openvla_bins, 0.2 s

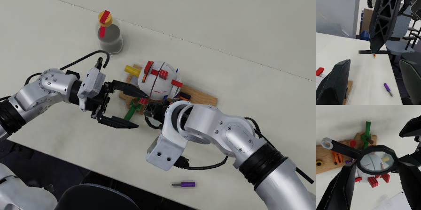R 2 21 752, -40 -2 92, -82 -45 -37, 47. L -40 11 761, 95 29 -8, -29 87 -40, 59. Camera 941, 0 -26 -97

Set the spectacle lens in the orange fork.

128 128 128 128 128 128 5 128 128 128 128 128 128 187
